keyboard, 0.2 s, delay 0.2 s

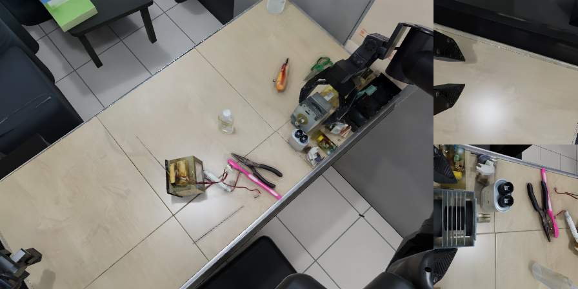R 282 849 389, -44 82 -37, -64 0 77, 87. L -435 771 -30, -15 98 11, 58 0 82, 32. Camera 904, 0 95 33, 100 0 0

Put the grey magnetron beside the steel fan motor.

R> r25 x1 L> x1
